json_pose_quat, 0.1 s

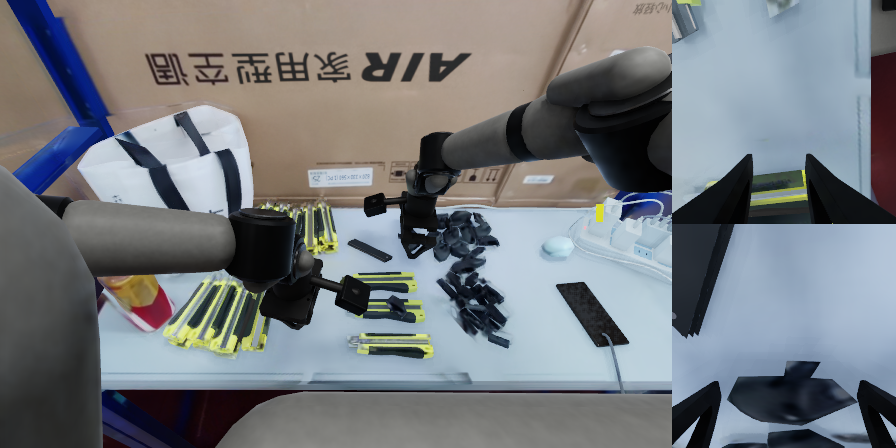R 548 -108 13, -1 0 -100, 100 -9 -1, 88. L 335 117 63, 0 -1 -100, -98 22 -1, 32. Base. Camera 66 60 550, 70 -1 -72, 0 -100 1
{"right": {"position": [0.548, -0.108, 0.013], "rotation": [0.005, -0.740, -0.673, 0.004], "gripper": 0.088}, "left": {"position": [0.335, 0.117, 0.063], "rotation": [0.002, 0.626, -0.779, 0.006], "gripper": 0.032}, "base": [0.000, 0.000, 0.000]}

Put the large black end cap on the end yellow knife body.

{"left": {"position": [0.333, 0.125, 0.062], "rotation": [0.003, 0.626, -0.780, -0.002], "gripper": 0.033}, "base": [0.000, 0.000, 0.001]}
